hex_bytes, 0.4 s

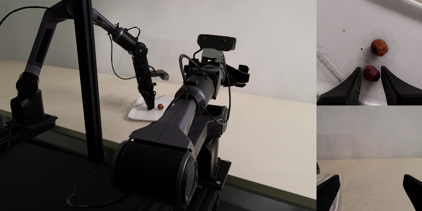R 172 153 706, 36 9 93, 93 7 -37, 100. L -30 351 969, 21 98 6, 27 0 -96, 31. Camera 380, 0 35 94, 100 0 0

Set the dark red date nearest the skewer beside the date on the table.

8008008008008008000007F97FF8008148087F3C6D
